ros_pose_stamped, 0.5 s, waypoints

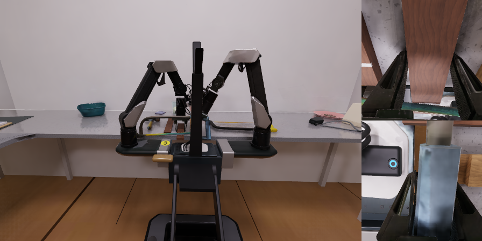R 92 -14 84, -1 44 -90, 100 1 0, 25. L 177 74 16, -8 0 -100, 2 -100 0, 42. Camera -787 40 389, 95 3 -31, 4 -100 0
right_pose: {position: {x: 0.0918, y: -0.0145, z: 0.0836}, orientation: {x: -0.687, y: -0.691, z: -0.158, w: 0.162}}
right_gripper: {position: 0.0246}
left_pose: {position: {x: 0.1775, y: 0.0737, z: 0.0162}, orientation: {x: 0.999, y: 0.011, z: -0.038, w: 0.002}}
left_gripper: {position: 0.0417}

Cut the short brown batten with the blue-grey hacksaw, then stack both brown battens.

right_pose: {position: {x: 0.0920, y: -0.0692, z: 0.0863}, orientation: {x: -0.685, y: -0.692, z: -0.159, w: 0.164}}
right_gripper: {position: 0.0000}
left_pose: {position: {x: 0.1776, y: 0.0738, z: 0.0163}, orientation: {x: 0.999, y: 0.011, z: -0.038, w: 0.002}}
left_gripper: {position: 0.0000}
